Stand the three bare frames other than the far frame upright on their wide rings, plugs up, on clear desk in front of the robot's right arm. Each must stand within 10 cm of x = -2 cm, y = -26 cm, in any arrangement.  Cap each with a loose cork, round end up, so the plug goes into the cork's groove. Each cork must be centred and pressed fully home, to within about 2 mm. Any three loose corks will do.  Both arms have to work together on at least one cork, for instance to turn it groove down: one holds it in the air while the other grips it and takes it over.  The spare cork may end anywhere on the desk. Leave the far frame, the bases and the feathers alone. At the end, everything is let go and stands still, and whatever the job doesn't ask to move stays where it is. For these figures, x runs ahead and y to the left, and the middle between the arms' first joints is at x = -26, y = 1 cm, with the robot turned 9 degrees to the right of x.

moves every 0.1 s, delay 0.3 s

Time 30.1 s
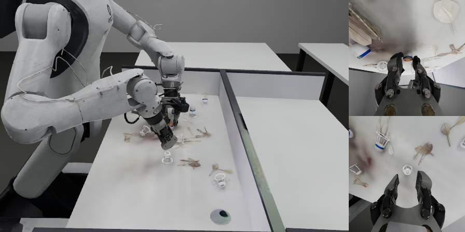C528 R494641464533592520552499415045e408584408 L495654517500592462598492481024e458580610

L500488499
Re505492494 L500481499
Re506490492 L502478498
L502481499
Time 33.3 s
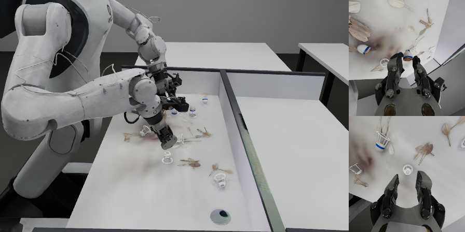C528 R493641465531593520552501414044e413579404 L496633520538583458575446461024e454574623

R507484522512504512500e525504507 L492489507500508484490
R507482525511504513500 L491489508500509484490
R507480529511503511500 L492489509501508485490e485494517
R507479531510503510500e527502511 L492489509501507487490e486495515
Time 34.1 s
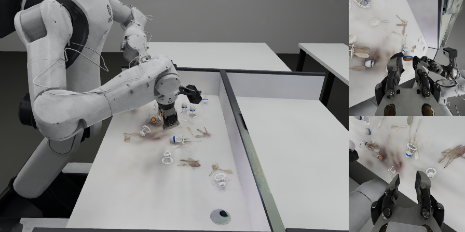C528 R494629483504589545537541416041e429583411 L493622525561559448533421449024e446569635

R505480531508502509500e525495509 L494494506501506490490
R505479532508502508500e524491507 L496493505500505489490
R506481528507502507500 L495495506501505490490
R504480531509502509500 L495494505501506488490
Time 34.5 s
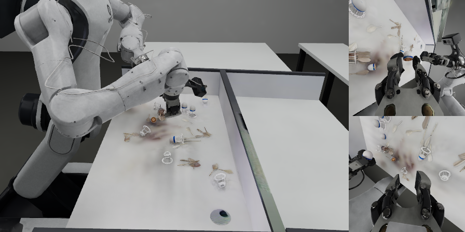C528 R495620497493582556526556421041e438584417 L492617527566547442513416447024e443566640

R503480532510502511500e519498514 L496494505501507486490
R504484524508502508500e516493506 L496499505501505491490
R504486520507502509500 L498499506501505490490
R503484524509503511500 L498495505501507485490
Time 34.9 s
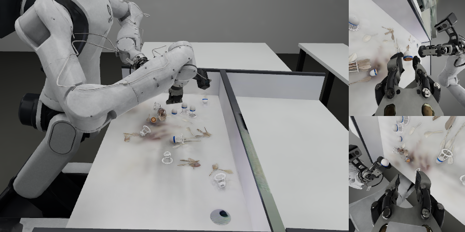C528 R496613508485574566516568428041e444583421 L491613528569535436494416447024e441563642

R502489518507502507500 L498501506501504491490e492499504
R500493516507502507500e506496502 L498502505501503492490e492501503
R498495518508502509500e505496501 L498499504501505489490
R498499514506502508500 L499501505501504490490
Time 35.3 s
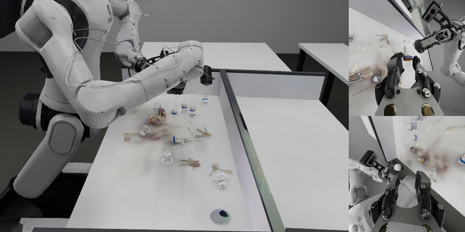C528 R497607516479565573505576435041e449582424 L490611529568524431477418448024e439561644

R497499514505502506500 L499503504501504492490
R496500512504501504500 L499502503501504492490
R496500510503500503500e503495498 L500502503501503493490
R497500508502500502500e504492496 L500502503501502495490
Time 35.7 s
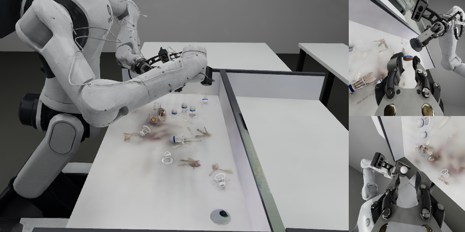C528 R496606523475555580494582442041e450582426 L489609530566513427461423450024e437561645

R498502504500500501500 L500502502501502495490
R499500504501501501500 L500503502501501496490
R498501505 L499503502501502496490
R496502506 L498501501501503494490
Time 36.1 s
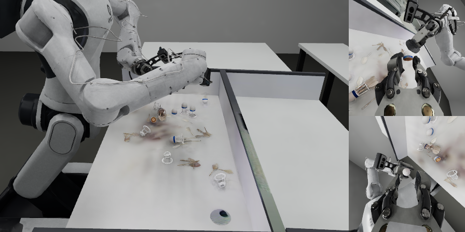C528 R495606526473551582491583445041e451582426 L489608530565508424452427452024e437561645

R496501505e503495497 L500502502501502495490
R497500503e503494497 L500503502
L499502501
L499502500
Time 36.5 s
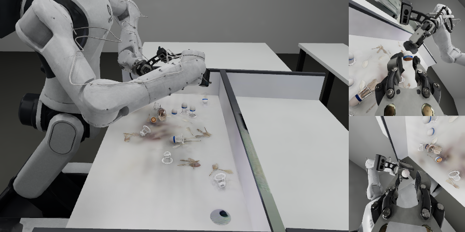C528 R494606528474550583489584446041e451582426 L489608531563504422445431453024e437561645

L499502500
L499502500
L499502500
L499502500
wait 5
R497502506500498501500
R494504510500497501500
R494503509
R496503507500498501500
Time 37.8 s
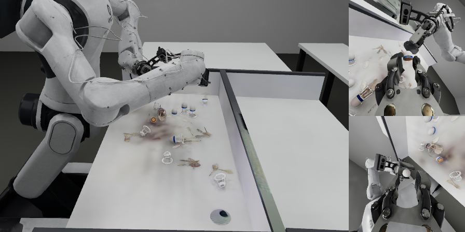C528 R493607529472550582490583445041e451581426 L489608531563504422445431453024e437561645

R496503507500498501500e506496503
R496502507500498501500e506495502
R497502505
R497502505500499500500
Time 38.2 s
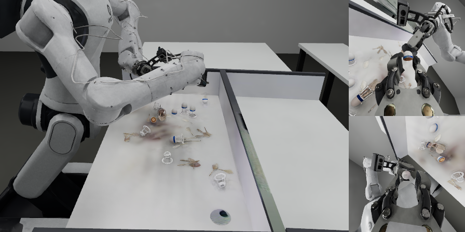C528 R491608532469550581491583445041e453581427 L489608531563504422445431453024e437561645

R496502506
R496502506
R497501505500499501460
R498500503500499501460e503497500
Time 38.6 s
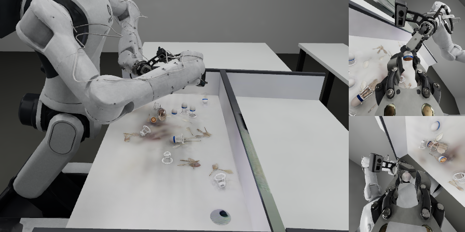C528 R490609533469550580492583445041e454580428 L489608531563504422445431453024e437561645

R500500501500500500474
R500501500500500500477
R500501500500500500477
R500501500500500500477
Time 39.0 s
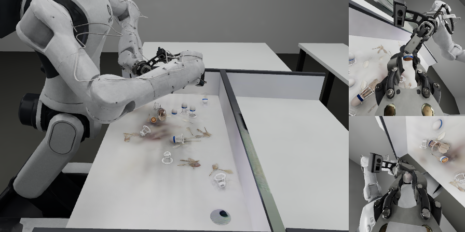C528 R489609534468550580492583445023e454580428 L489609531563504422445431452024e437561645

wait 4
L500500500500500500517
L500500500500500500517
L500499501500500500513
hold
L499500502
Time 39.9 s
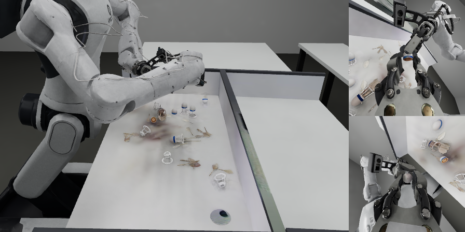C528 R489609534468550580492583445023e454580428 L489609531563504422445431452037e437561645

L497501503
R501499499 L492502508
R502498498e503493496 L486503512
R505496494e504491495 L484506514502500504500
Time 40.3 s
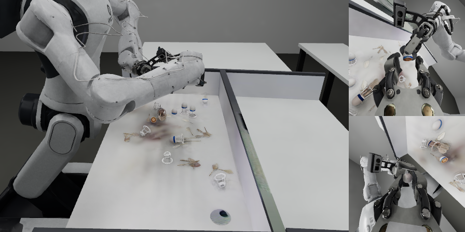C528 R489609534468550580492583445023e455579428 L489608532563503422445432452039e436560646

R507495490 L485508515505499507500
R507496486498500497490 L490509512508498511500
R507497483497499493490 L495509509510498515500
R504502481495497488490 L498508508511498515500
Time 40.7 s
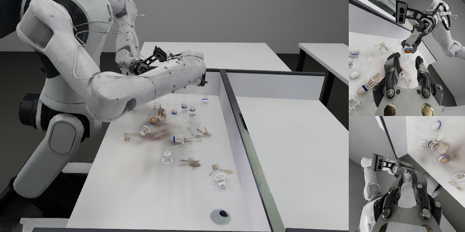C528 R491608531468551580493583444023e455577426 L483611538563512423450430448039e432556649

R501507481493497485490 L499508509511498513500
R498510478493497484490 L498510511510498513514
R497511474493496484490 L498512513511498514514
R497513470493497485490 L498514514511498514508
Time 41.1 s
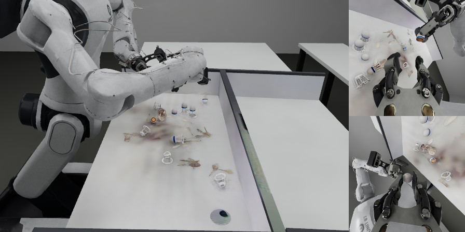C528 R493610524475561575506579439023e453574421 L482616541560535428466430437039e429551652

R497514468494497485490 L499513514509498512500
R497511478496498491490 L500509510506499508500
R496511478496498492490 L499510510506499507500
R497514472495498489490 L498514513508498509500
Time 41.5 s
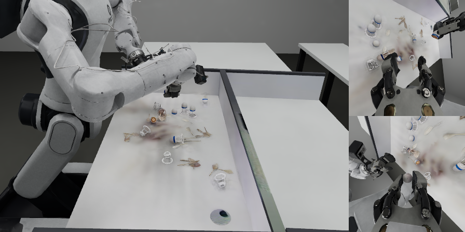C528 R493616512488573568528568432023e447570412 L480623547551559438483436425052e428547653

R497515469495499490490 L498514513507498509500
R496515470495498491490 L499513512507499509500
R496516469495497490490 L499515514508499510500
R496515471495498490490 L501512512507498509500
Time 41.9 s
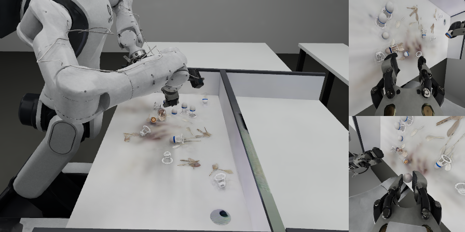C528 R493621500498578563540558429023e439566405 L478629552544571445493442419052e429546653

R496515470495498490490 L500511511508498509500
R495516468495498490490 L500511510508499510500
R496515470495499491490 L501510508507499509500e508507496
R495515470495498489490 L501510509508498510500e511508494
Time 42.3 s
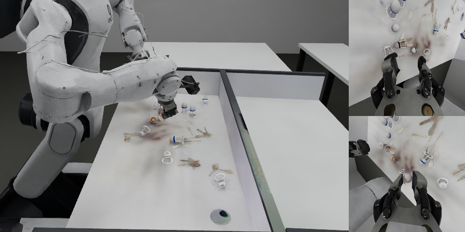C528 R493627490507581558550547427023e432562400 L477634557535582454502450413052e431546652

R496516469494497487490 L498511509509497513500
R494513477495498492490 L501506506507499508500
R495511481495498491490 L503507505507499508500
R497511478494497487490 L500512507510498512500
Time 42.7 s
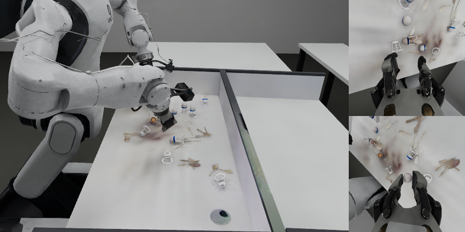C528 R493634475522583551560530426023e422556395 L476639561520592466512463408052e437549649

R494509484496498493490 L503508504507499507500
R495510489496499493490 L503506502504499504500
R500511490496498489490 L500508503504499505500
R496513490496498492490 L500508502503499505500e515494492
